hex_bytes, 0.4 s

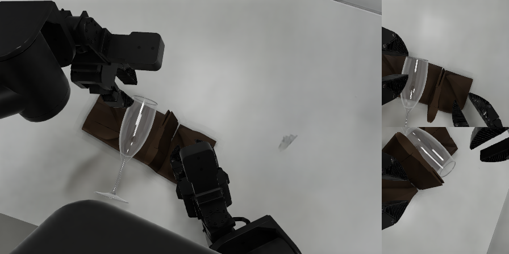R -3 876 114, -20 74 64, 95 0 30, 30. L -119 821 220, 25 96 -9, -13 -6 -99, 30. Camera 966, 0 98 18, 100 0 0

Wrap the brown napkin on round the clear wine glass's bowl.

800800800800800800B717629718817C991B4ACAC8
